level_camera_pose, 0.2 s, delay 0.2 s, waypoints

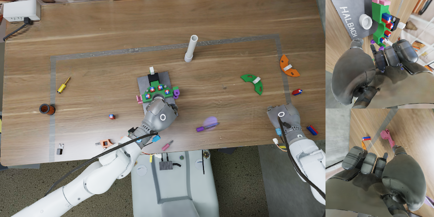R 456 827 92, 53 84 8, 8 5 -100, 23, tips -53 -145 234, -52 -174 233, -27 -142 136, -6 -143 132, 16 -145 128. L 10 784 116, -4 92 39, 54 -31 78, 28, tips -48 150 226, -47 186 227, -21 153 128, -1 156 123, 20 157 118. Camera 888, 0 99 16, 100 0 0
R614707273553584508508505400023t500500500i500500500m500500500r500500500l500500500 L502696279496592539554469578028t500500500i500500500m500500500r500500500l500500500

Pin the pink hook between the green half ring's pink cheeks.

R614707273553584508508504400025t501499500i500501500 L509701271504594534525466591031t500501500
